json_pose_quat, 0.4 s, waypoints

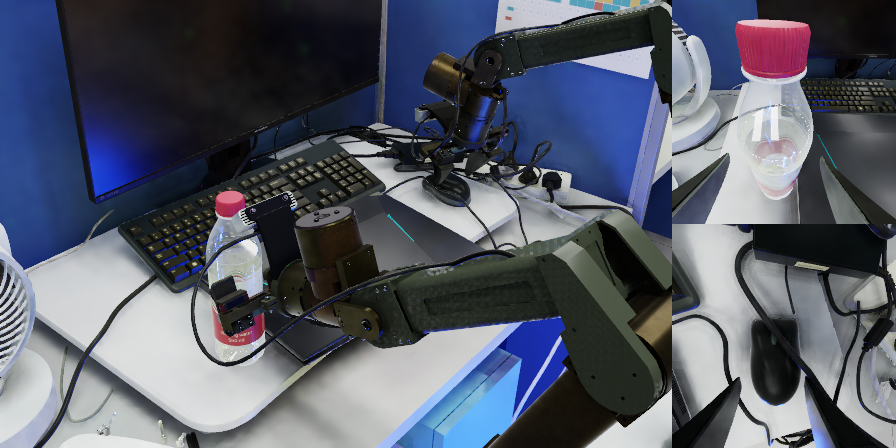R 440 -236 47, 31 -10 -94, -30 -95 1, 59. L 370 278 130, 94 -6 -34, -6 -100 -1, 87. Camera -214 755 653, 59 -63 -51, -73 -68 0
{"right": {"position": [0.440, -0.236, 0.047], "rotation": [0.029, 0.975, -0.148, 0.164], "gripper": 0.059}, "left": {"position": [0.370, 0.278, 0.130], "rotation": [0.016, 0.818, -0.028, 0.575], "gripper": 0.087}}

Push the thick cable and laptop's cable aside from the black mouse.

{"right": {"position": [0.448, -0.238, 0.023], "rotation": [0.025, 0.976, -0.145, 0.161], "gripper": 0.074}, "left": {"position": [0.385, 0.278, 0.132], "rotation": [0.016, 0.813, -0.023, 0.582], "gripper": 0.088}}
